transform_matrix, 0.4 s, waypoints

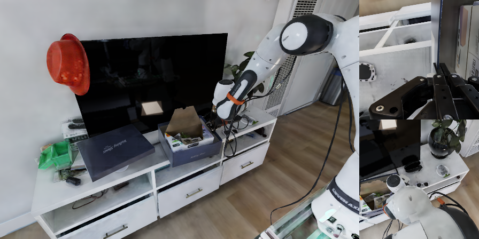R 628 15 597, 15 -3 -99, 15 99 -1, 3. Camera -40 615 1229, 74 -40 -53, -47 -88 1
matrix: -0.976 0.152 0.154 0.628 0.149 0.988 -0.032 0.015 -0.157 -0.009 -0.987 0.597; gripper: 0.003

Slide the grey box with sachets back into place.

matrix: -0.973 0.154 0.170 0.632 0.150 0.988 -0.033 0.014 -0.173 -0.007 -0.985 0.599; gripper: 0.000
